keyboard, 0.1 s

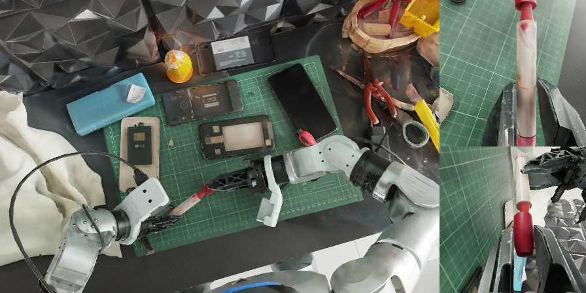R -9 764 60, -95 24 -21, -26 -97 4, 16. L -83 775 11, 69 71 16, 51 -31 -81, 15. Camera 822, 0 99 17, 100 0 0

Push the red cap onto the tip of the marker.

R> a2 s1 x16 L> x15
